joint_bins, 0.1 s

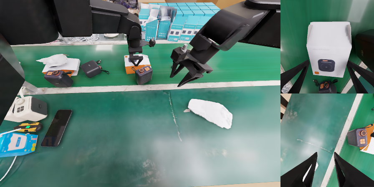R joints -89 46 94 -109 -83 50 59, 428 -112 166, -17 38 -91, 91 40 -1, 45. L joints 90 -12 -112 59 83 -32 -64, 665 50 72, 9 1 -100, -99 -15 -9, 99. Torso joints 120. Base. Camera 220 25 425, 50 -1 -87, -1 -100 0

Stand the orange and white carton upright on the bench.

128 128 128 128 128 128 128 117 128 128 128 127 128 128 128 253 128 128 128 128
